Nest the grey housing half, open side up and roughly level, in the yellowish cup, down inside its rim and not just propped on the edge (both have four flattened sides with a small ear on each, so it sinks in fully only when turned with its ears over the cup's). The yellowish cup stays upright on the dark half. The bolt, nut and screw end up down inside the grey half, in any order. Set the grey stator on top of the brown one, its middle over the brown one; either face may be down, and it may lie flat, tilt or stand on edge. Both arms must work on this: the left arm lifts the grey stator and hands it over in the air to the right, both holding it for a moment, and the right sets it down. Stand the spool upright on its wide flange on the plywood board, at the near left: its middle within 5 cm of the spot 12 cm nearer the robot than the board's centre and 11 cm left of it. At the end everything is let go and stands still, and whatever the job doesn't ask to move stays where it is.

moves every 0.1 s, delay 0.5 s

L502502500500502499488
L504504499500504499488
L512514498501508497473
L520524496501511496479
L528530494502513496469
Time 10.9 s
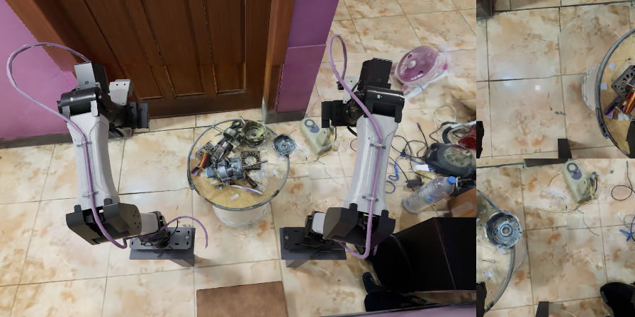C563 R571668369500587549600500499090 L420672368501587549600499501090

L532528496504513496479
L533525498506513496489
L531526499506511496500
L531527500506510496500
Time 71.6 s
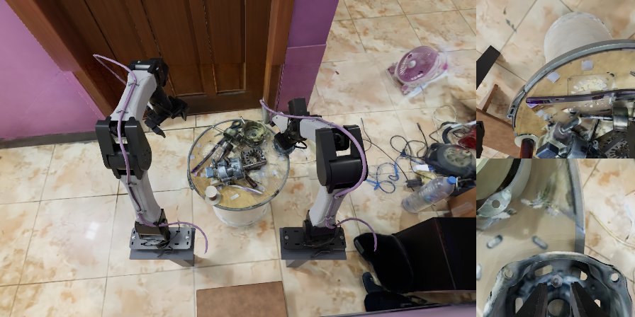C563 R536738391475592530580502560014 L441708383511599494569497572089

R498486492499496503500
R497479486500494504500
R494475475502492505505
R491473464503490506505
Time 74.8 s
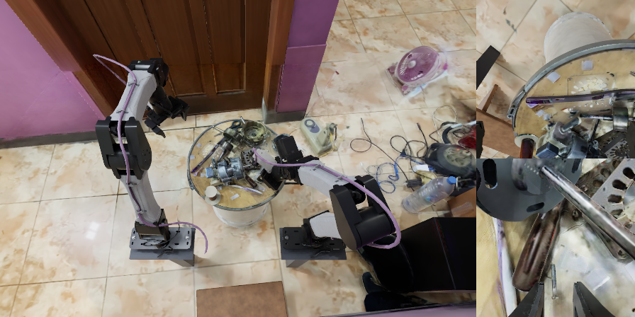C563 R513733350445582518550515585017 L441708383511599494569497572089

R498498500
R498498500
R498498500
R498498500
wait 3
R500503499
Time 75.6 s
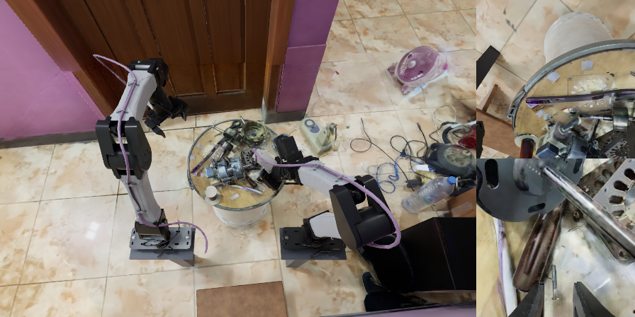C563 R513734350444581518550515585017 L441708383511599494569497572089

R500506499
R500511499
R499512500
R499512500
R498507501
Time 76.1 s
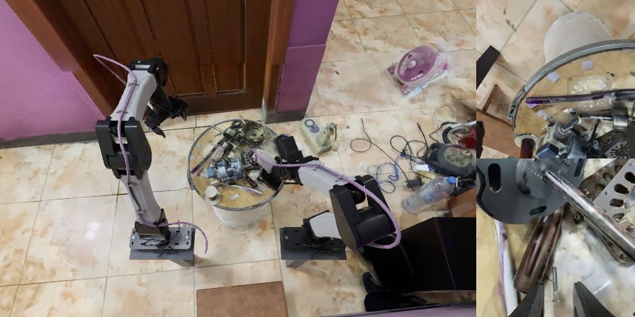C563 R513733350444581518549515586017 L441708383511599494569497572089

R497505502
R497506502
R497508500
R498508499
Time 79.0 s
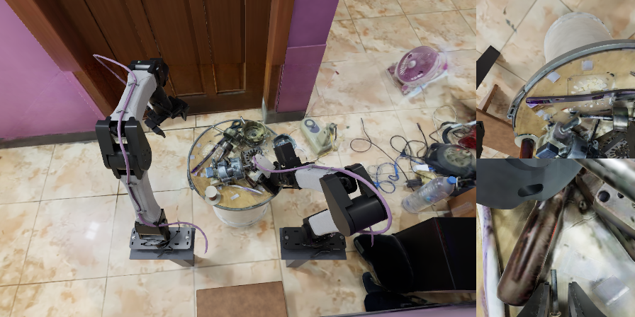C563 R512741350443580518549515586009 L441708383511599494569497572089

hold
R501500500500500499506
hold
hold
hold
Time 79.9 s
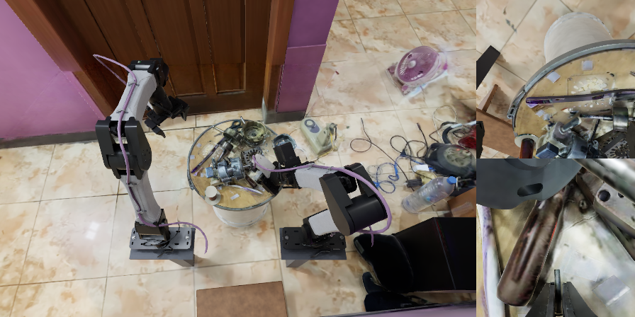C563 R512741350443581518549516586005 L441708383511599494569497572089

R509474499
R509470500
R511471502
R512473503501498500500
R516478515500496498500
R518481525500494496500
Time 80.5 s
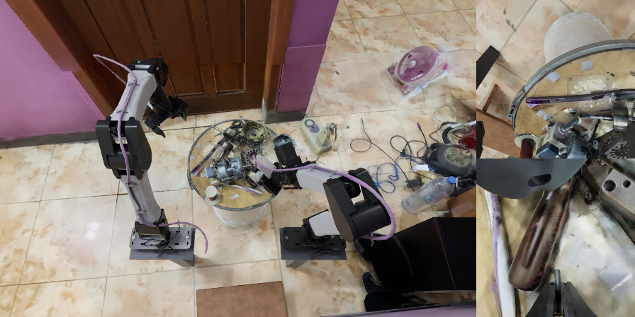C563 R514739348445582516549516585005 L441708383511599494569497572089

R512488520501494498500
R511494521501492497500
R513497523501491496500
R515496535501492495500
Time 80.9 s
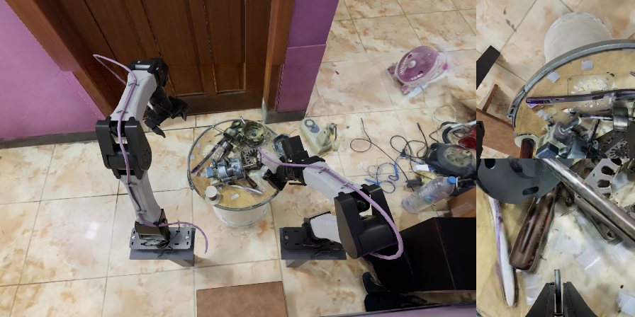C563 R518731350447583519551514585005 L441708383511599494569497572089

R518495541503492494500
R519496540503492493500
R520498537502492492500
R519502534502492493500
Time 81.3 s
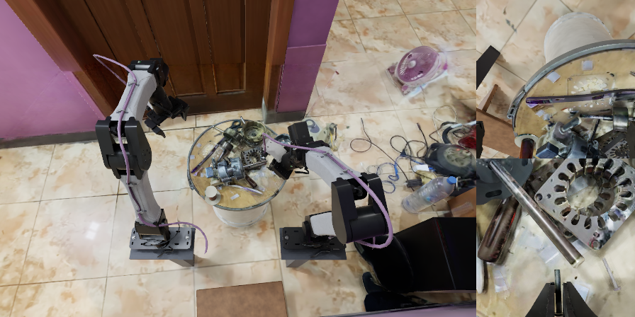C563 R523728358451586516549512586005 L441708383511599494569497572089

R518505529501493493500
R515506521501494495500
R511510513501496496500
R508512508501497498500
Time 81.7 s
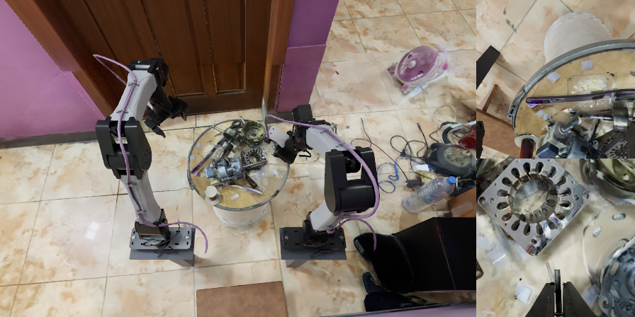C563 R528727371456589514545508589005 L441708383511599494569497572089

R505512506
R504512506
R503510506
R503510506
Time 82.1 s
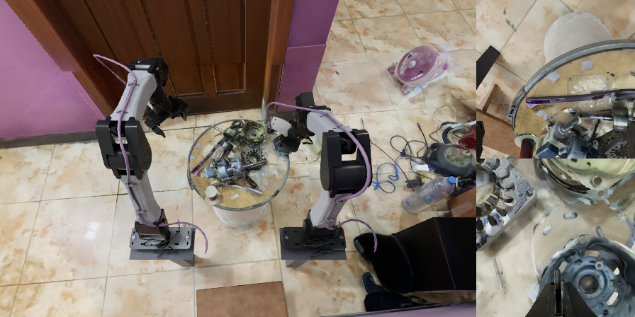C563 R533729381461591513540504592005 L441708383511599494569497572089

R503511504
R503511501
R503511500
R502511500
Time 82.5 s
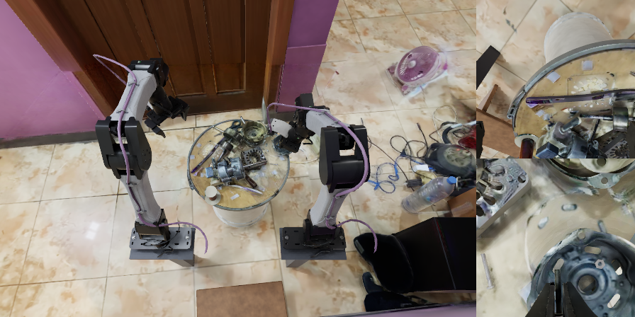C563 R534733381463592510538505592005 L441708383511599494569497572089

R502509500
R502508500
R502506500
R502505500
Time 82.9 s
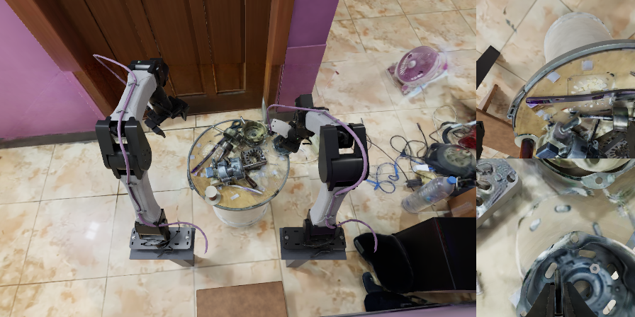C563 R534734382463592511538504592005 L441708383511599494569497572089

R502505499
R502505499
R503505499
R503505499
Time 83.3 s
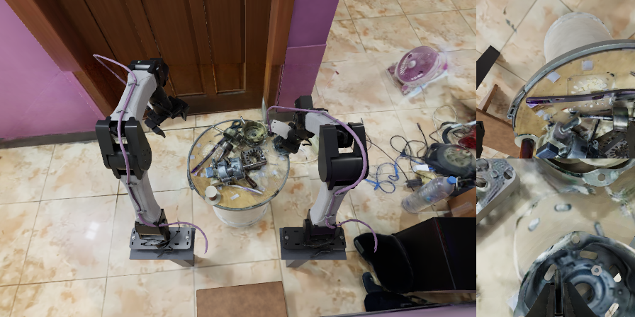C563 R534736382463592512538504592005 L441708383511599494569497572089

R502505499
R502505499
R502505499
R502505499
R502505499
R502504499
R501502499
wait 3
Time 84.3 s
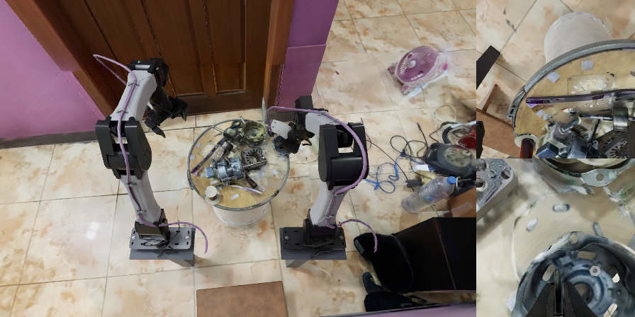C563 R534736383463592512538503592005 L441708383511599494569497572089

R499500500500499501514
R499500500500499501508
hold
hold
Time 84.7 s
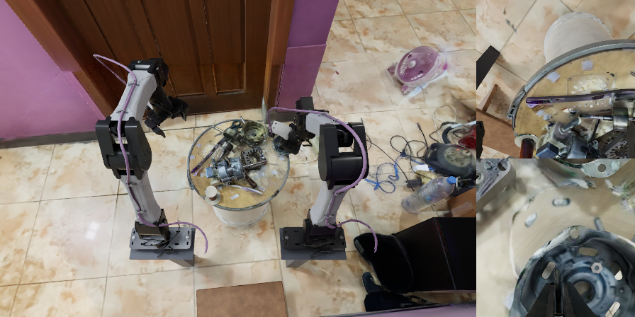C563 R535737382463592512538503592005 L441708383511599494569497572089

hold
hold
hold
R499494500
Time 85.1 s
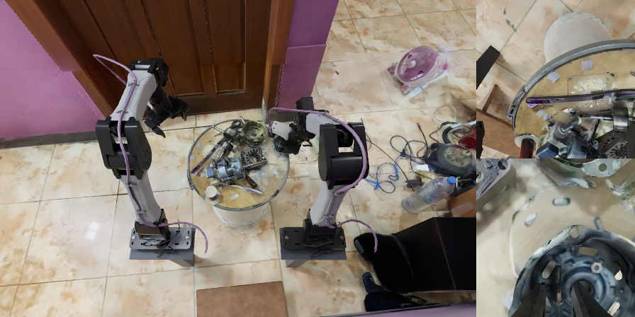C563 R535737382463592512538503593014 L441708383511599494569497572089

R500490500
R497484494500497501505
R494477489501494501505
R490476481502491503500
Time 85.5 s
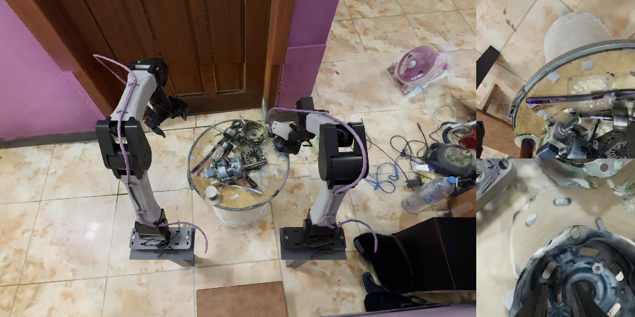C563 R535737382462592512537504593013 L441708383511599494569497572089

R487476475503490503500
R486481472503489503500
R487488475501491502500
R489493480501492502500
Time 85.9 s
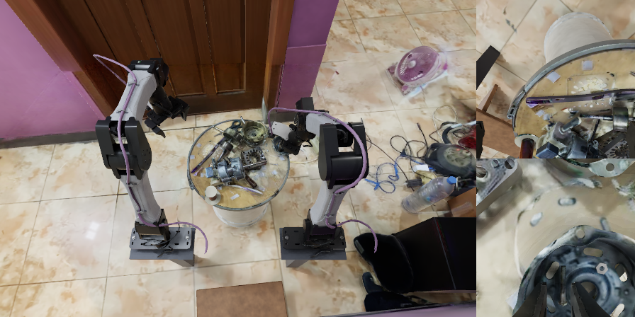C563 R534737381462592510536505593016 L441708383511599494569497572089

R491496483501493502500
R491497484501494502500
R491496487502494502500
R492494490503494502500
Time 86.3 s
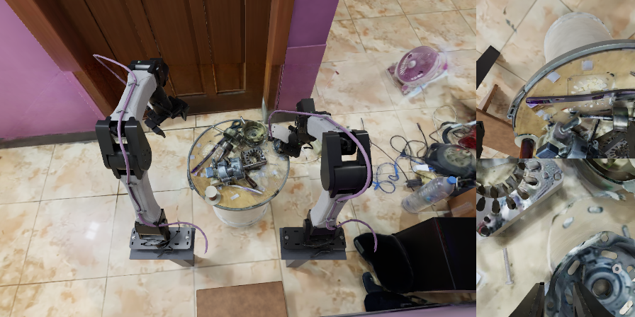C563 R532732375459591509529503596017 L441708383511599494569497572089

R493493492504495502500
R493495495504496502500
R494498496504496502500
R494498498503496501500
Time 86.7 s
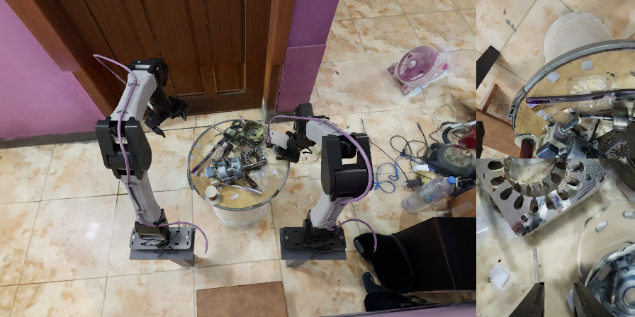C563 R530734370457590505523506597017 L441708383511599494569497572089

R495496499503497501500
R495495500503498501500
R496495500503498501500
R496495499
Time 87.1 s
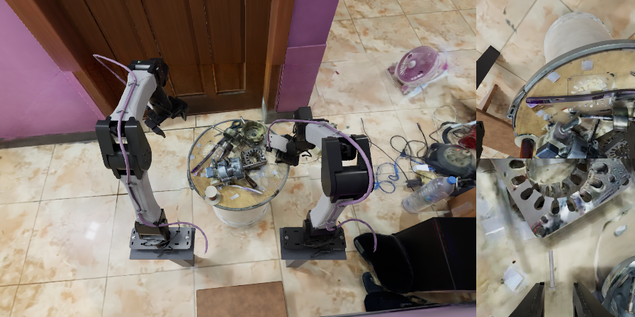C563 R529734367455589503520506598017 L441708383511599494569497572089

R496495498
R497495498
R497495498
R497495499
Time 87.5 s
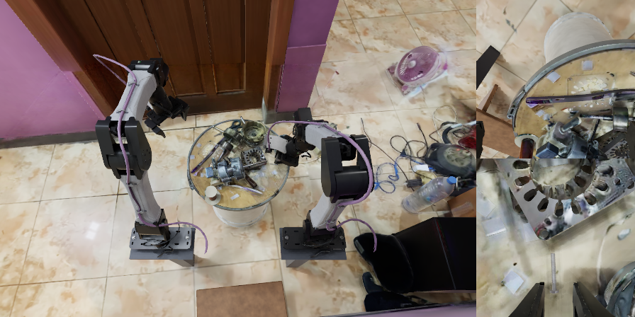C563 R528735367455589504518505598017 L441708383511599494569497572089

R497495499
R497495499
R497495499
R497495499
R497495499
R497495499
R498496500
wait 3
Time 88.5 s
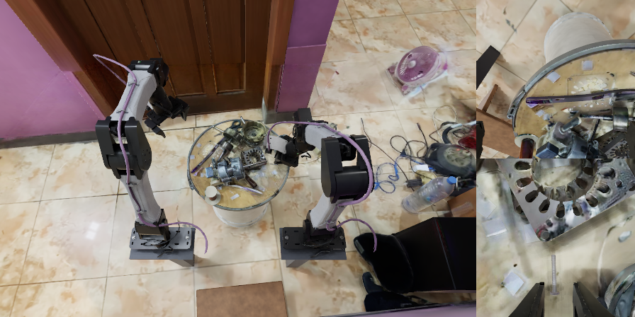C563 R528735367454589504517504598017 L441708383511599494569497572089

R500504499
R499507498
R499512498
R499514498
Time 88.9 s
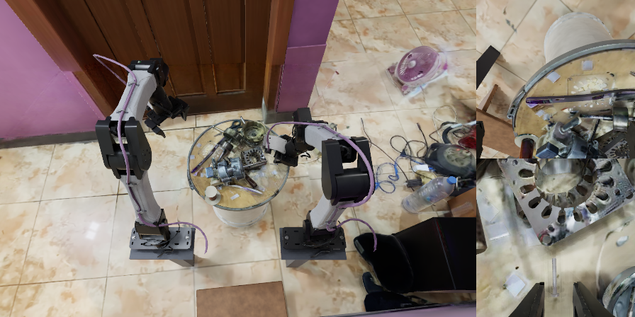C563 R527734367454589505516503599017 L441708383511599494569497572089

R499514500
R499512500
R499513501
R500515500
R500516499497501499500
R500515499497501499500
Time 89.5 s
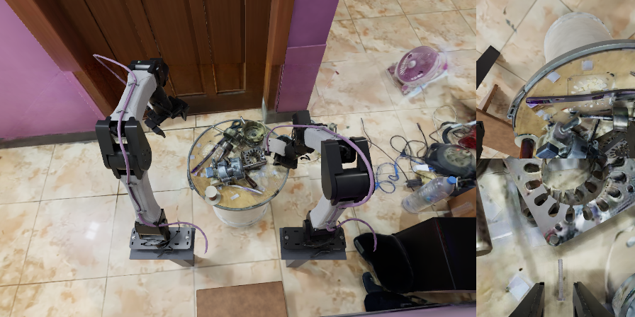C563 R527736366454589505516502599017 L441708383511599494569497572089

R500513500497501499500
R501511499497501499500
R502510499497502499500
R502508498497502499500
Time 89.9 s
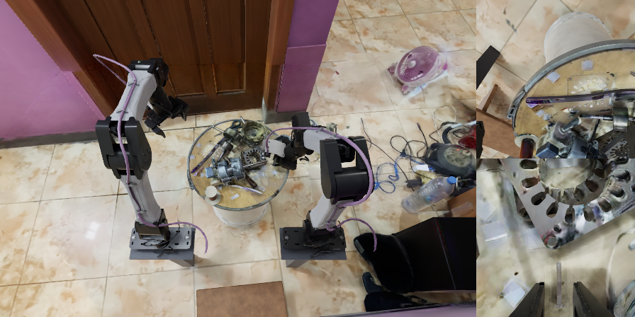C563 R527738366454588506515501599017 L441708383511599494569497572089

R502508498497502499500
R502508498497502499500
R502508498497501499500
R502508498497501499500
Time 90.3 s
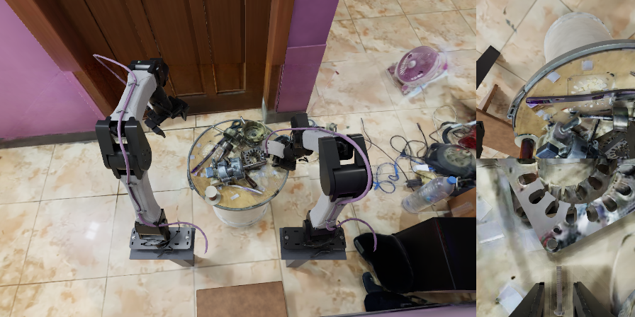C563 R526740366454588506515501599017 L441708383511599494569497572089

R502508498497501499500
R502508498497501499500
R502508498497502499500
R502508498497502499500
R502506498497501499500
R502505498
R501505499
R501505499
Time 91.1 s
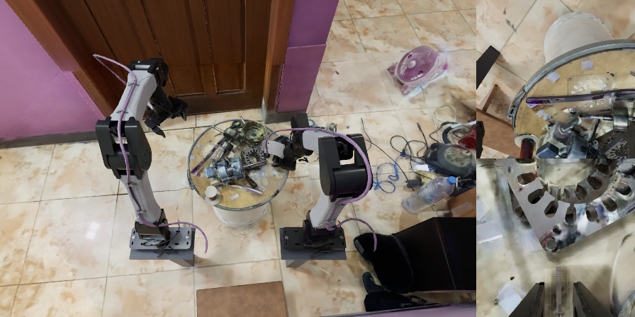C563 R526740366454588506515501599017 L441708383511599494569497572089

R502505499
R502504499
R501504499
R501504499
R502504499
R502504500
R501504499
R501504500
R502506500498502499500
R503508499497502499500
R503508499497502498500
R503507499497502498500
R503506499497502499500
R502505500498502499500
R502503500
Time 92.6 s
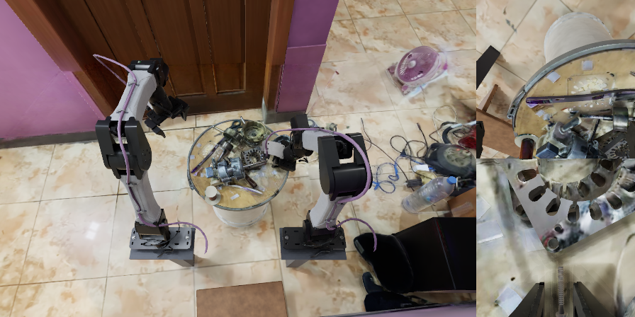C563 R526741366454588505515502599017 L441708383511599494569497572089

R501501500500501499500
hold
hold
hold
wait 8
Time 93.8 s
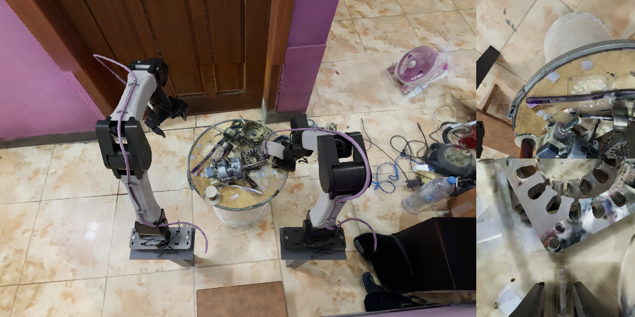C563 R526741366454589505516503599017 L441708383511599494569497572089

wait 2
R502501500499500500495
R502501500499500500495
R501501500499500500493
R501500500500500500494
R501500500500500500495
R501501501500500500495
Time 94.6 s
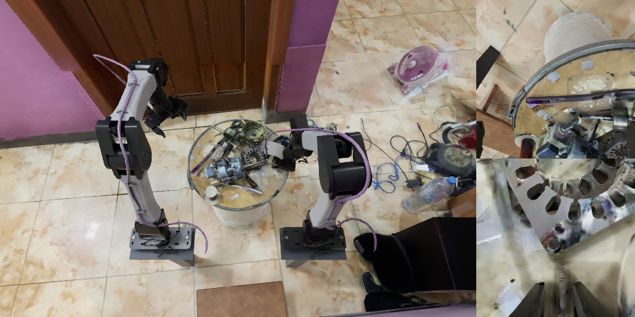C563 R526741366454589505516503599017 L441708383511599494569497572089

R501501501
R502501501
R502501501
R501501501
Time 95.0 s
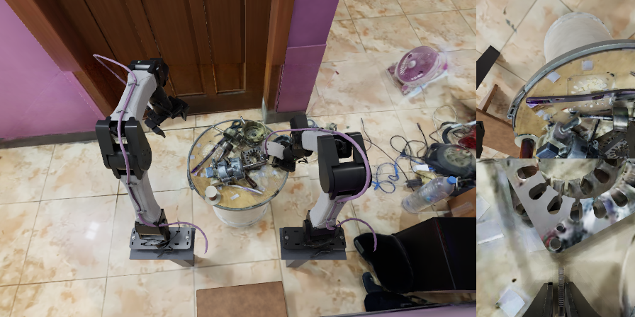C563 R526741365454589504516504599006 L441708383511599494569497572089

R502501501500500500506
R502501501
R502501501
R502501501
R502501501
R501501501
R501498501
R500495501
R500488501
R500482502
R500474504500501499500
R498467508501502500500
R496467515501507500500
R494471518500512500500
R493477522499517499500
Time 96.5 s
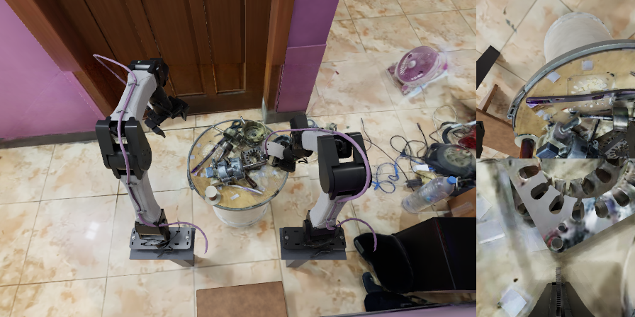C563 R527741365454589504517504599003 L441708383511599494569497572089

R493480527498521499500
R502480531499522498500
R511481533499523498500
R519489528498520499500
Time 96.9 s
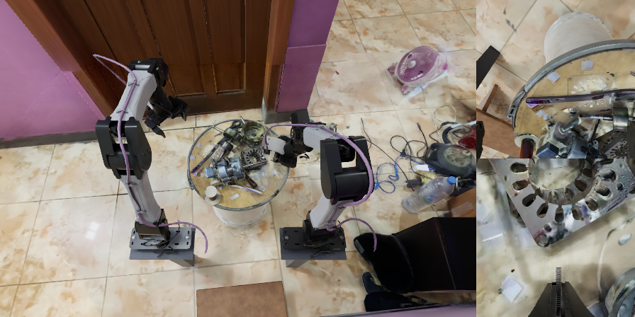C563 R527735368456590507520503598003 L441708383511599494569497572089

R522497522497516499500
R519500514497511500500
R511504510498506500500
R505506508499503501500
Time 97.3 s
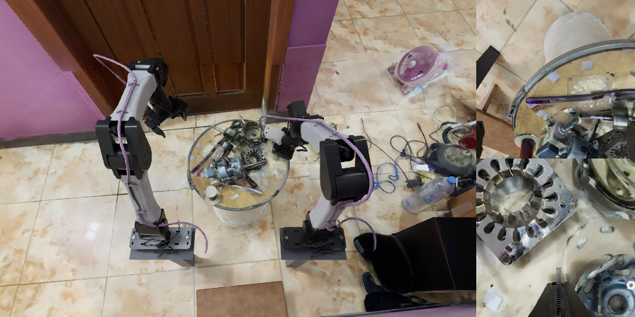C563 R527730376461591514537501593003 L441708383511599494569497572089

R502507509
R501507509
R500506508502502502500
R499507507502501502500
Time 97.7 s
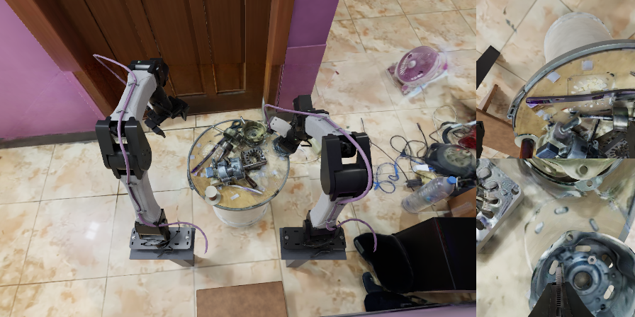C563 R534730381466592518551503586003 L441708383511599494569497572089

R499509505
R499509505
R499508505
R499505505
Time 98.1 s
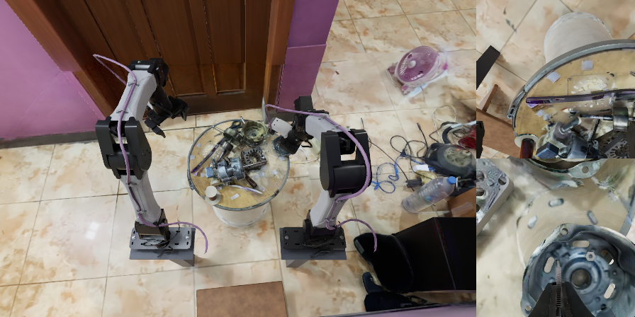C563 R535733382466593517552504585003 L441708383511599494569497572089

R499502505
R499501504
R499501503
R499501503
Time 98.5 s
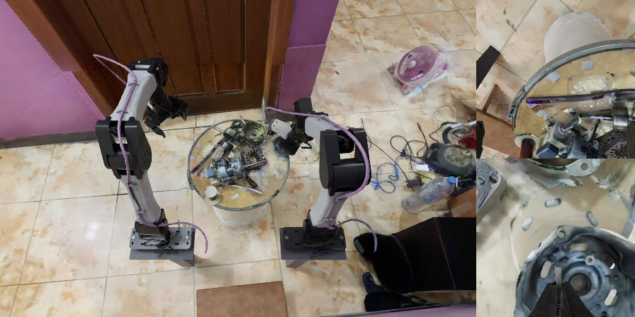C563 R535735382466593517552503585003 L441708383511599494569497572089

R499501503
R499501503
R499500502
R499500502
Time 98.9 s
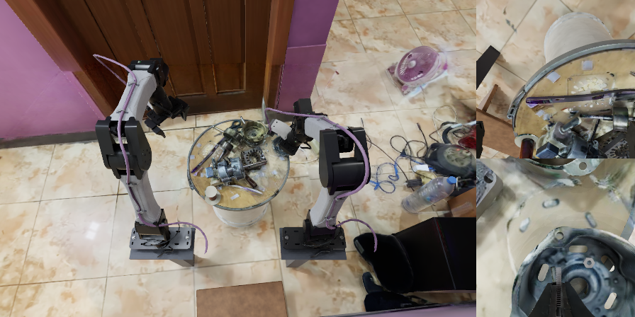C563 R535736382466592518552503585003 L441708383511599494569497572089

R499500502
R499500503
R499500502
R499500502
R499500502
R499500502
R499500502500501502514
R499500502500501502510
R499500502500501502505
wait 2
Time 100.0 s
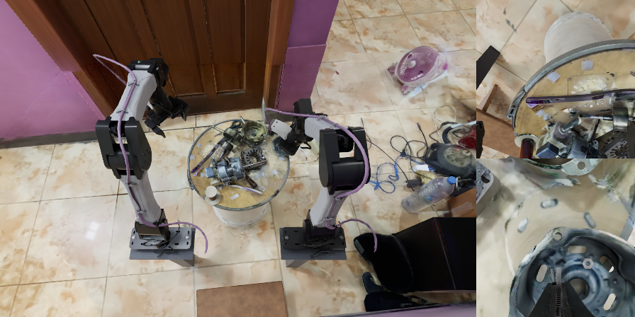C563 R535736383466592518552503585003 L441708383511599494569497572089

hold
R498500500
R498495500
R498491500500501500500
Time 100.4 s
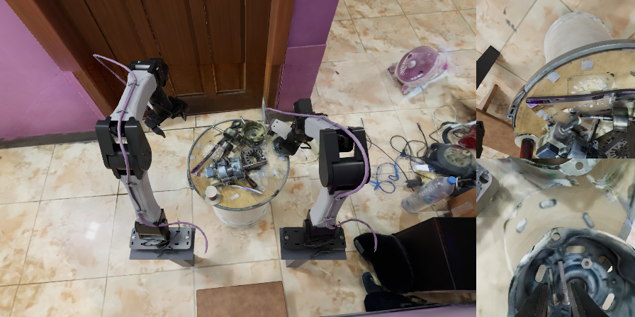C563 R535736383466592518553502585013 L441708383511599494569497572089

R501485502499504499505
R503478503498507498505
R510473509498512497506
R516472514498515495500
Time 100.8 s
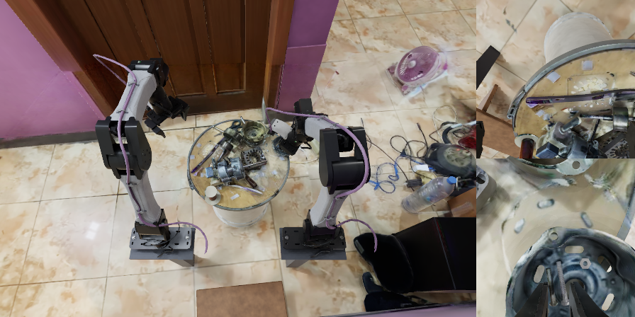C563 R535737383466592518553503584013 L441708383511599494569497572089

R520477514497517494500
R521482513497517493500
R519489509496516494500
R515494506496512495500
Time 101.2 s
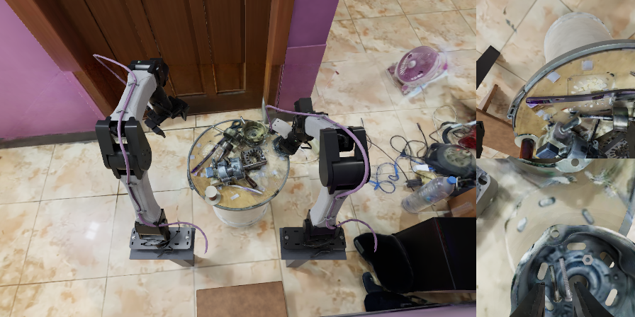C563 R535735383466593517557506582017 L441708383511599494569497572089

R514497505496511495500
R513498505497510495500
R512498506497510495500
R511497507498510495500
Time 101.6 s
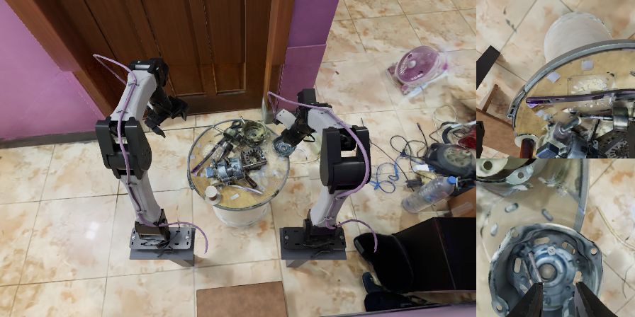C563 R540730388473594520569505572019 L441708383511599494569497572089

R510498507498509495500
R508499505498508496500
R506498504499506496500
R505497504500504497500
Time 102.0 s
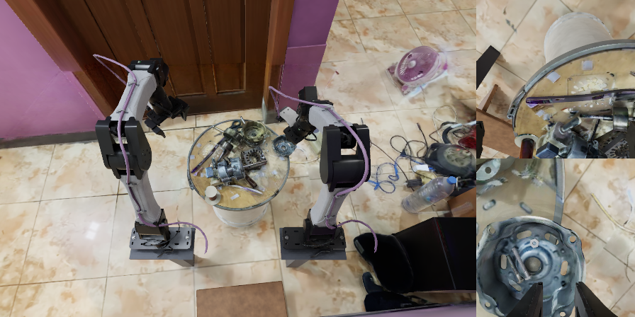C563 R544730389477596519577505564019 L441708383511599494569497572089

R504495504500502497500
R503495504
R503495504
R502495504
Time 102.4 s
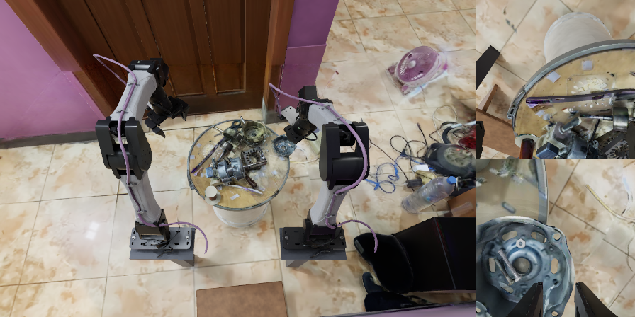C563 R546732390481597518582505557019 L441708383511599494569497572089

R502494504
R502495503
R502497501
R501497501
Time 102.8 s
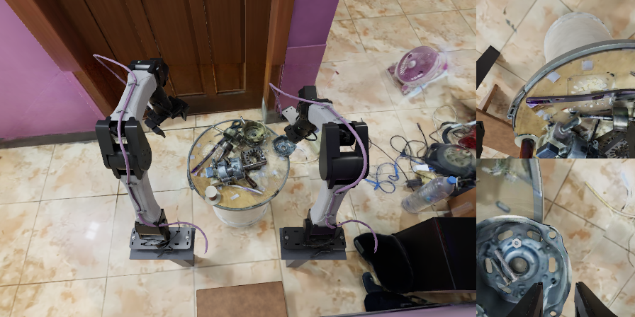C563 R546732390482597518583505555019 L441708383511599494569497572089

R501497501
R501497501
R501497501
R501497501
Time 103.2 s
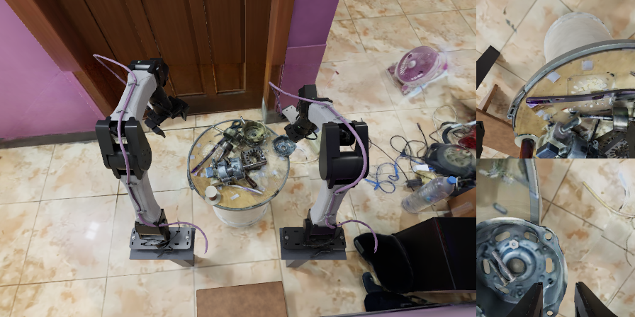C563 R547732391483597518583504555019 L441708383511599494569497572089

R501497502
R501497502
R500498501
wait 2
R500501501
R500503501
R499508501
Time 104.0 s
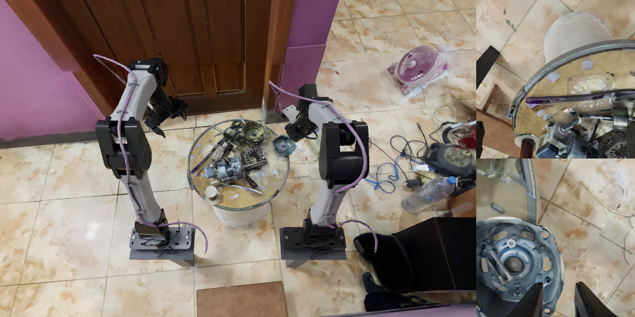C563 R547731391484597518583503555019 L441708383511599494569497572089

R499512501
R499512501
R499513500
R498514499501499500500
R498515498
R498514498
R498512499
R498511499
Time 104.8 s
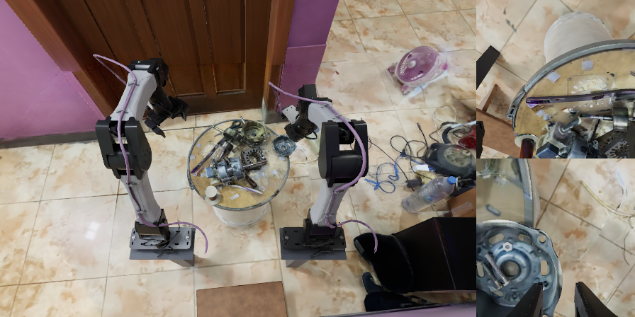C563 R547732392485597518584503555019 L441708383511599494569497572089

R498510498
R498508498
R498507497
R498506497
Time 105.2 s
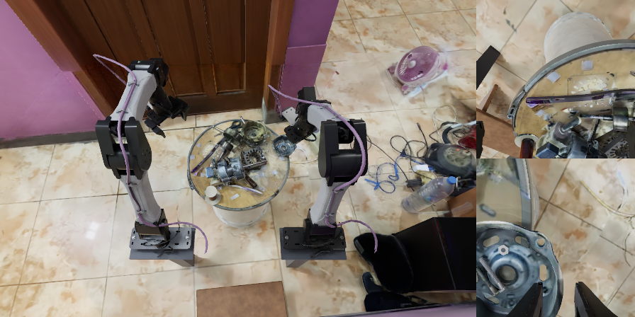C563 R547735392485597518584503555019 L441708383511599494569497572089

R498506497
R498506497
R498506497
R498505497
